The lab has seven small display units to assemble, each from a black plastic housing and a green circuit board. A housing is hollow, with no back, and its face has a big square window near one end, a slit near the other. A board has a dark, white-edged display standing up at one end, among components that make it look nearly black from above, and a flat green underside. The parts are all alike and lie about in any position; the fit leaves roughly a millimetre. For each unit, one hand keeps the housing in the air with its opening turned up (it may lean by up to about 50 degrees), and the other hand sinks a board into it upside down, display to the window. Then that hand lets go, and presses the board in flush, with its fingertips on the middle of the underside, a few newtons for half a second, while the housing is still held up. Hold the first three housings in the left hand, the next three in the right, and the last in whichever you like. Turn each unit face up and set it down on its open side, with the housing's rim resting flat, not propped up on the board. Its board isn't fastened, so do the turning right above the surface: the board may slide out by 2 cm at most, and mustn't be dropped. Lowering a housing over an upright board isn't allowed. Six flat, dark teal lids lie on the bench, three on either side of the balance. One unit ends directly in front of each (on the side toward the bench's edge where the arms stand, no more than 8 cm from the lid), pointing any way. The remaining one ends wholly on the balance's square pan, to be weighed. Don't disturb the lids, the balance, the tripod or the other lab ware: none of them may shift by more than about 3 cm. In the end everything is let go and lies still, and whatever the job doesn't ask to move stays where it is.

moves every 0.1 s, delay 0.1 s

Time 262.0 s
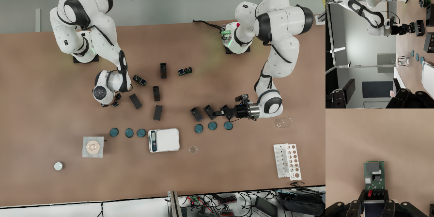C583 R423877301500600500585500553035e425729385 L573808276400500490500600500069e628721362

R499499499500500500465
R499500500501500500465
hold
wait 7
R500499499
R500498499
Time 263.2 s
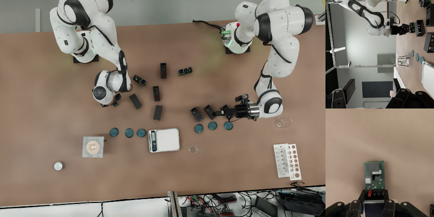C583 R422876301500600500585500553035e425729386 L573808276400500490500600500069e628721362

R500491499
R501485499
R503472499
R506462501
R514460497498496497490
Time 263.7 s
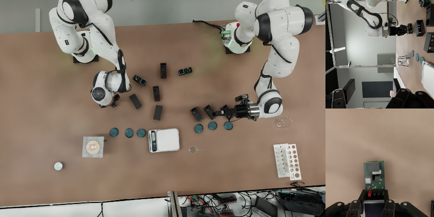C583 R421873299498600501585501553035e424728387 L573808276400500490500600500069e628721362

R521463493497492496490
R529473486496488495490
R535481479495485494490
R535487477495484494490
R537488471494482493490
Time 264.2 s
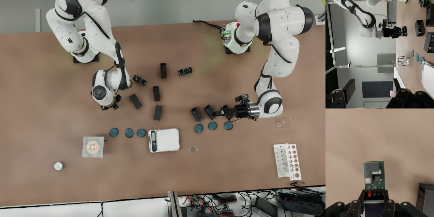C583 R427860294499600495579503562035e419725393 L573808276400500490500600500069e628721362

R538489467493481493490
R536490468493482493490
R539489467493481492490
R541488467493479491490
R538488471493482491490
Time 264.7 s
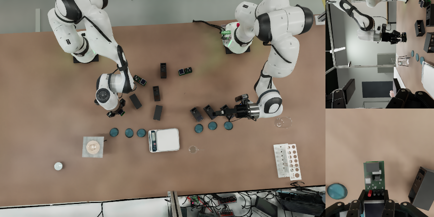C583 R437857283505599488564506577035e419725387 L573808276400500490500600500069e628721362

R541486470493481490490
R543484470492480489490
R539485475493483490490
R540483474492481490490
R542481474491479489490
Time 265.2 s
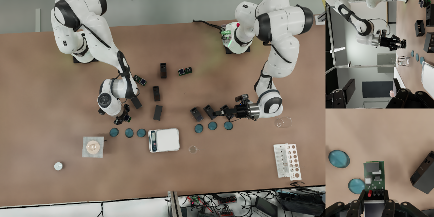C583 R447853272514598483546509589035e418724379 L573808276400500490500600500069e628721362

R536484480492483490490
R537482480491482490490
R538479480490480489490
R542476480489477488490
R543474480488476488490
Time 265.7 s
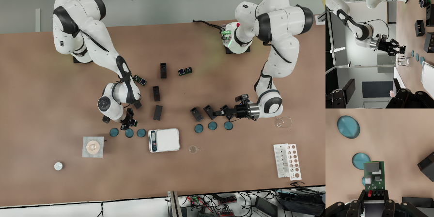C583 R458849264526594479525514596035e417724373 L573808276400500490500600500069e628721362

R541471483488475488490
R540470486487475487490
R538470491487476487490
R537470496487476486490
R535470501487476486490e476489489
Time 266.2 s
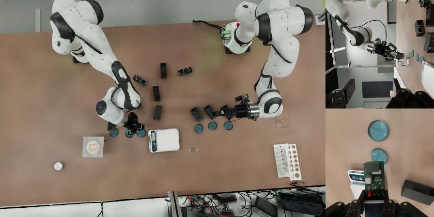C583 R470842257543587477498527596035e414724368 L573808276400500490500600500069e628721362

R534470505487476486490
R532469508486477485490
R531468511486477484490
R529468514485478484490
R528469515485479484490
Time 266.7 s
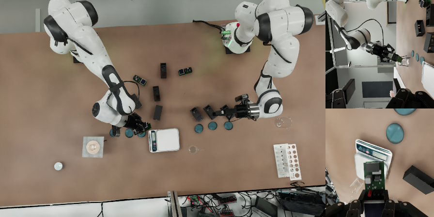C583 R480835258562576479476543587035e409722365 L573808276400500490500600500069e628721362

R526470517484481483490
R525471519484481483490
R523473521484482483490
R521475523483483483490
R520476523483484482490
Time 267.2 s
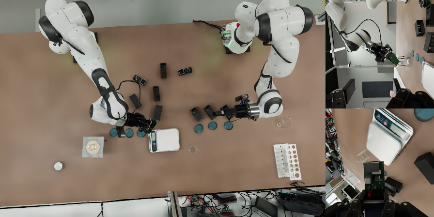C583 R489826262580559485466564569035e405720364 L573808276400500490500600500069e628721362

R520476524483485482490
R519477524482486482490 L498500500
R519478523482487482490 L495500500
R519479522481488482490 L481500498
R519480521481489482490 L466500497
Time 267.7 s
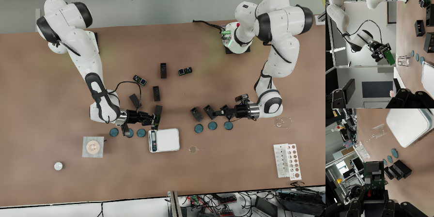C583 R497818269592537493470583547035e404720362 L573808276400500490500600500069e627721362

R517484518483491484490 L453500495
R516489515484492486490 L445500490
R516493512485493487490 L444500488
R516495510486494488490 L445500486
R516496509486495489490 L446499484500497499500
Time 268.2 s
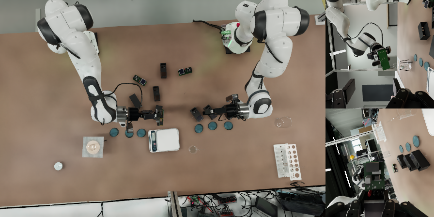C583 R502812276598518501482595525035e405721361 L557808277400499493499600500069e623721362

R516496509486495489490 L448500483500497499500
R513497505490497492490 L461500484501497499500
R513497503491498493490 L464502484501497499500
R512497501491498494490 L468503483502497499500
R513497501492498494490 L468503483502497500500
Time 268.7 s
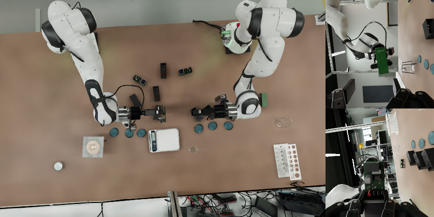C583 R505809279600508506492599511035e408723359 L542807277400499493500600498069e619722363

R512498501493499495490 L469503484502497500500
R511500500494499495490e504505492 L472503484502497500500
R510500500495500496490e503505493 L477504485502497499500
R509500499496500497490 L480503485502497499500
R508500498496500497490 L482503485502497499500
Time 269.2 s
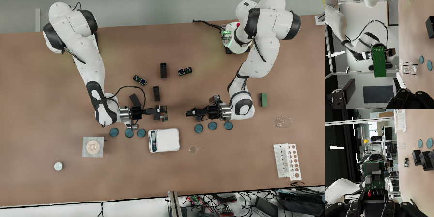C583 R507808281600503509497600504035e408724357 L535807276400499493499600498069e617723362

R508500498497500498490 L482502485503496500500
R508501499497501498490 L482502486503496500500
R508502499497501498490 L481503486503497500500
R508502499497501498490 L484503487503497499500
R507502499 L487503487503497499500
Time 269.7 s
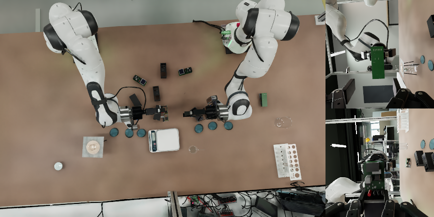C583 R507808281600501510498600501035e409725356 L531808275400499493499600498069e615723362

R505501499 L489502487503497499500
R502500499 L491501487503497500500
L491501487503497500500
L492502490502497500500
L494502493
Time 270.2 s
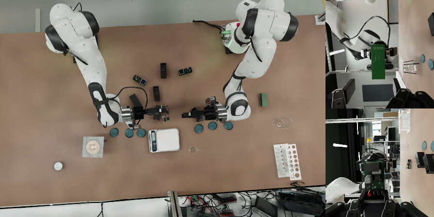C583 R509808281600501509499600500035e410725356 L530808274400499492500600498069e615724361

L497502496
hold
hold
L502499501
L502499501
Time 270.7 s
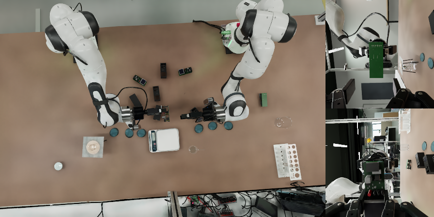C583 R509808280600500509500600500035e410725356 L528808272400500490500600500069e614724361

L502499501
L502499501
L502499501
L502499501
L502499501
L502499501
L502499501
L502499501
L501499501
L501499502
L501499502
L501499502
L501499502
L501499502
L501499502
L501499502
L501499502
L500499501
L500499501
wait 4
L496500503
L492500506500501500500
L482501511499502499500
L473501516499503499500
L474501514
L473502511
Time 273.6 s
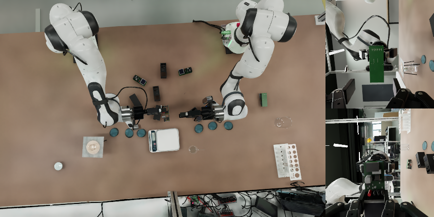C583 R509808281600500509500600500035e409725356 L525808275400499492500600499069e613724361

L475501507
L479501504499499499500
L480501501
L481501499
L482501497
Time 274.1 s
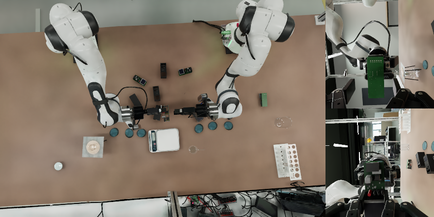C583 R509808281600500509500600500035e409725356 L518808278400500494500600498069e612724362

L483501496
L483501495
L483501494
L482501494
L484501493
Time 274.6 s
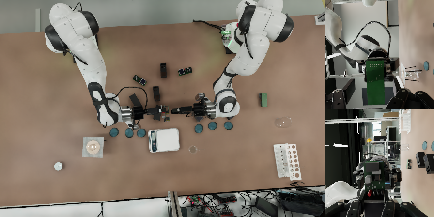C583 R509808281600500509500600500035e409725356 L515808279400500494500600498069e611724363

L486502493
L488503493
L490503492
L490503492
L491503494
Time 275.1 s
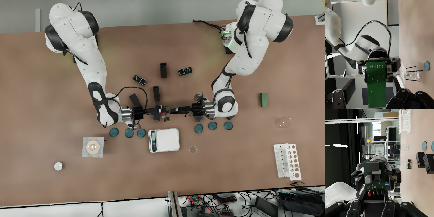C583 R509808281600500509500600500035e409725356 L513807279400500493500600498069e610724363

L493504495
L496505496
L498504497
L500502498
hold
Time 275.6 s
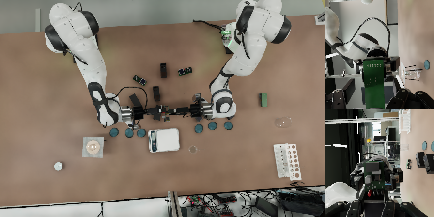C583 R509808281600500509500600500035e409725356 L511809278400501493501600497069e609725362

L501498500
L502498501
L502498501
L502498501
L502498501
L502498501
L502498501
L502498501
L502498501
L502498501
L502498501
L501498502
L501498502
L501498502
L501499502
L501499502
L501500502
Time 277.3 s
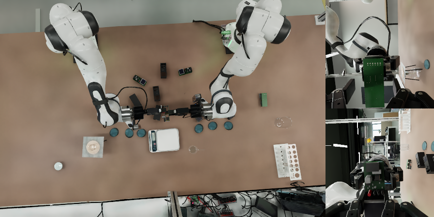C583 R509808281600500509500600500035e409725356 L511808277400501492501600498068e609725362

L501500502
L501500502500500500460
L501500502500500500460
L501500502500500500460
L500500501500500500460
L500500501500500500460
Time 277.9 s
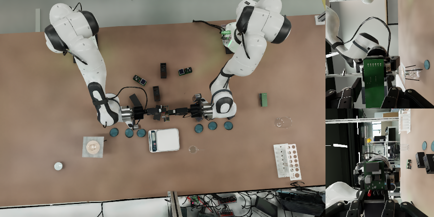C583 R509808281600500509500600500035e409725356 L511808278400501492501600498043e609725362

L500500500500500500462
L499500500500500500465
L499500500500500500466
L499500500500500500466
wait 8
R500501499500500500539
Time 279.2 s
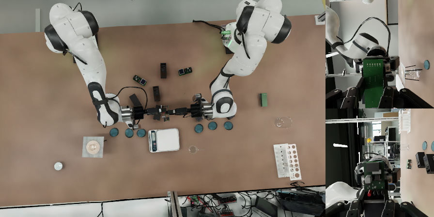C583 R509808281600500509500600500035e409725356 L511808278400500492501600498034e609725362

R500501499500500500539
R500501499500500500539
R500501499500500500531
R500501500500500500522
R501501500501500500513 L501500498
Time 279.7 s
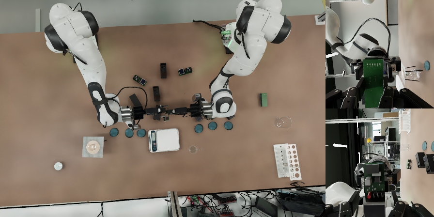C583 R509808281600500509500600500065e409725356 L511808278400500493501600498034e609725362

L501500498
L501500498
L501500498
hold
hold
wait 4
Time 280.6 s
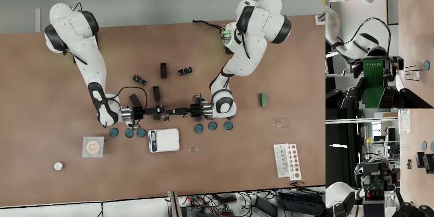C583 R509808281600501509499600500074e409725356 L511808278400500493501600498035e609725362

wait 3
R500499499
R499499499
R494499498
R489499498
R475499497 L501498500496502497490
R462499497 L502497499493503495490
R451500500499499501500 L504494500487506491490
R444499504498498502500 L506492501483508488490
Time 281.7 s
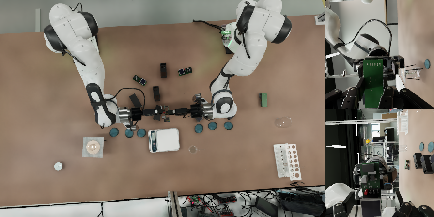C583 R504809279600502508498600500074e408725355 L511807277400502493502600495035e610724363

R456496507 L505494502485507489490
R461497517496497505500 L505493503483508488490
R465501527494496510500 L504495505481509486490
R466507535491494516500 L505495505479510484490
R466509539489494520500 L506493503477510483490
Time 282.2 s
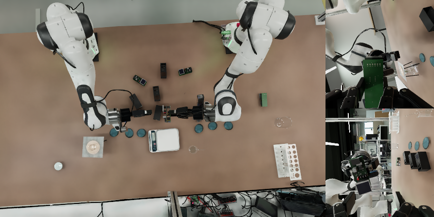C583 R489813279599512512489599498074e402722356 L513803276401514499514596476035e612722366

R467508541488494522500 L506492502476510483490
R468508542488494522500 L506492502476510482490
R468508541488495522500 L505493503476510482490
R468508541489495522500 L504494503476510482490
R468509539489495522500 L502494504476510483490
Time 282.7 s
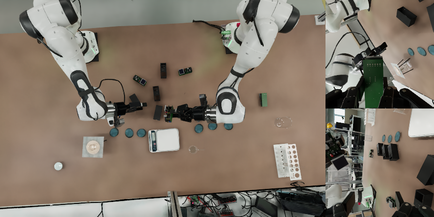C583 R480820288590540515462591484074e391715364 L515799276405532502527583452035e614718371

R470509538490495522500 L500494504476510483490
R472511536490495522500 L498495505477511482490
R473513534490495523500 L496495505477511482490
R475516531490495523500 L493494506477512482490
R476519529490495524500 L491494506477512482490
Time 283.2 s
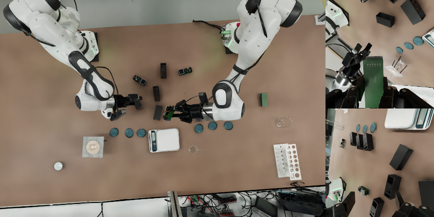C583 R469826297570571511435569468074e375710373 L515794276415553500536557426034e616715377

R477523526491495524500 L490494507478513482490
R477527523491495524500 L488494507478513482490
R477532520492495525500 L487494507479513482490
R478536518493495526500 L486493507479512483490
R480540515494495526500 L486494506480512483490
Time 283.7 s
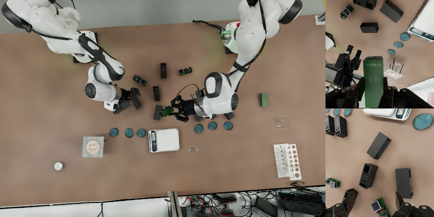C583 R463834304543590505419541457074e373710377 L511789278427568495532527409034e616714381

R482542511495496524500 L488495506483511485490
R485538507497497520500 L491498504487508488490
R487535504498497517500 L495501502491506491490
R490529501498497514500 L497504501493504493490
R492525500498497513500 L499505501495503494490
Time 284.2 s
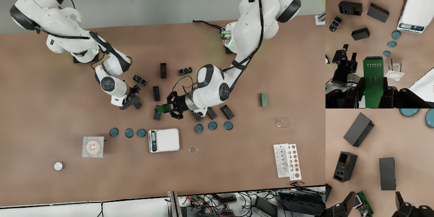C583 R459845308520598502414518452074e380710376 L507785280435575489525507403034e615713383

R493521500499497511500 L499505501496503494490
R493518501500497510500 L498505502497503495490
R493514501500497508500 L498505502497502495490
R493513502500497508500 L499505502498502496490
R493513503501497508500 L499506502499501496490
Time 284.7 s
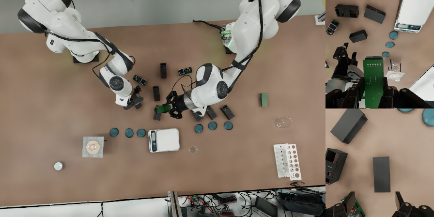C583 R458852307508600499414507450074e387712373 L506785280437577487522502403034e615713384

R493513504501498508500 L500506501499501497490
R493512505501498508500 L500506501499501497490
R493510505501498506500 L499506501499501497490
R494507505502498505500 L499505501
R494504505502498504500 L499504500
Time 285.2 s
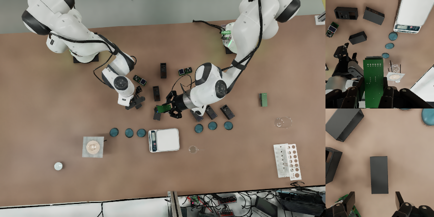C583 R457855307503600498414502449074e390713372 L506785281439578487521500402034e615713384

R494503504502499504500 L500504499
R494503505502499503500 L500503499
R494503505502498503500 L500503499
R495503504501499503500 L500502499
R496502502
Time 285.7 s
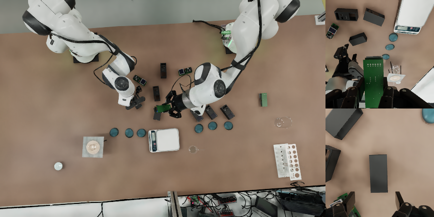C583 R456855308501600499414501448074e391713372 L506786281440579487521500402034e614714384

R498501501
hold
hold
hold
hold
hold
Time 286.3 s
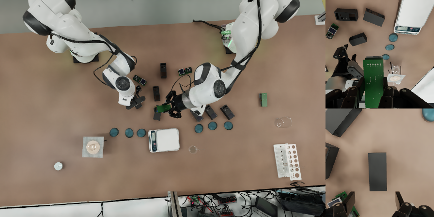C583 R456856308500600500415499448074e391713371 L506787281440579487521500402034e614714384

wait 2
R501503498
R503506495
R506514489
R509522484
R510528483
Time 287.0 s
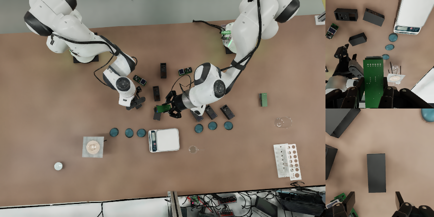C583 R456857307499600500414499448074e393714371 L506787281440579487521500402034e614714384

R511532483
R509533487
R507530490
R506522493500498497500
R506518495500498497500
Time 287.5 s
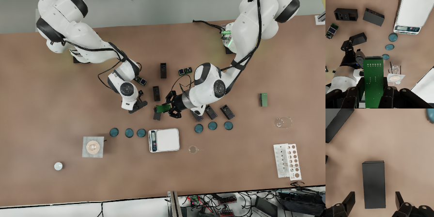C583 R457867303497600500414497449074e402718366 L506786281440579487521500402035e614714384

R506514496500499497500
R505513496500499497500
R505512496500499496500
R504510496500499496500
R504510496500499497500
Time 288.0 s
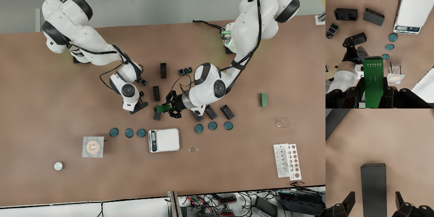C583 R458872303497600500414498448074e407720364 L506786281440579487521500402035e614714384

R504510496499499497500
R504509497499499497500
R504508498500499497500
R504506498500499497500
R504504497500499496500
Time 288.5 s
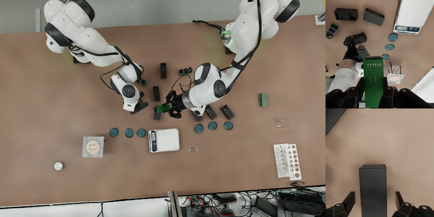C583 R458874303497600500414497448074e408722363 L506786281440579487521500402035e614714384

R504502497500499496500
R503502497500499496500
R503502497499499497500
R502502498
hold
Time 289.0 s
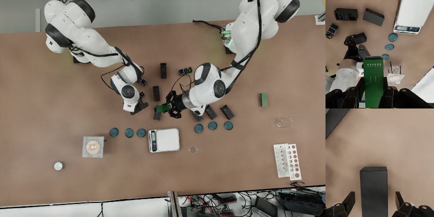C583 R459875302499600500415499448074e409722363 L506786281440579487521500402035e614714384

hold
hold
R498500501
R498499501
R498499501
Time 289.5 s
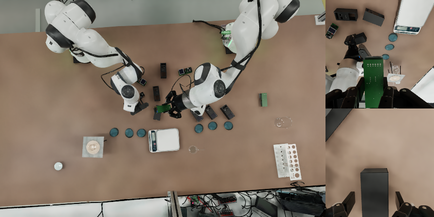C583 R459875302500600499415499447074e409722362 L506786281440579487521500402035e614714384

R499499501
R499498501
R499498501
R499498501
R500498501
R500498500
R500498500
R500498500
R500498500
R500498500
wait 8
R500500501501500500460
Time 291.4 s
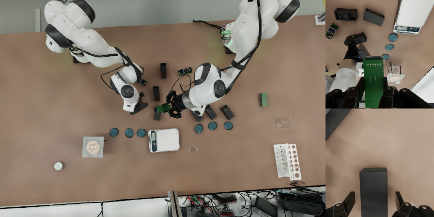C583 R459875302500600499415499447074e409722362 L506786281440579487521500402035e614714384

R500500501501500500460
R500500501501500500460
R500500501501500500460
R500500501501500500460
R500500501501500500460
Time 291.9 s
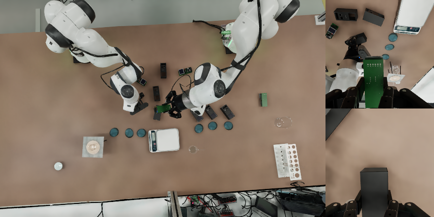C583 R459875302500600499415499447044e409722362 L506786281440579487521500402035e614714384

R500500501500500500460
R500500501500500500460
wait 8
R500499500
R500498500
R500491499
R500485499
R499472498
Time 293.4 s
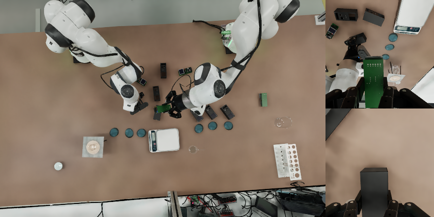C583 R459875302500600500415500447044e408722363 L506786281440579487521500402035e614714384

R498461498
R488456492497498503490
R478455487495496506490
R466465482492494508490
R459476478491492510490
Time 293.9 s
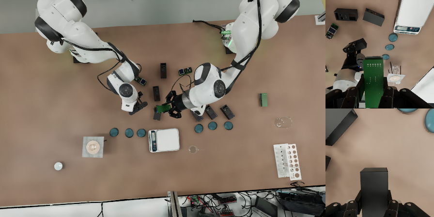C583 R456862300497600498417497444044e400717367 L506787281440579487521500402035e614714384

R459486478491492510490
R459495476490491511490
R460500474490491512490
R466502476491492510490
R469506474490492509490
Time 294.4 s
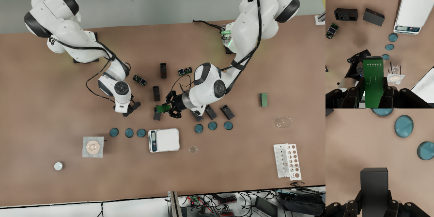C583 R440857292485598487426480435044e393714368 L506787281440579487521500402035e614714384

R471509472490491509490
R473512470490491508490
R475516469490492508490
R480519471489493508490
R484521473489494509490e524512484
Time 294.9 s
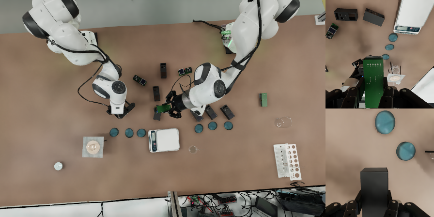C583 R428859284476594476437466430044e393715367 L506787281440579487521500402035e614714384

R493521480487495510490e529514487
R500520485485497510490
R507518489484498511490
R511517491483499512490
R511516491482499513490
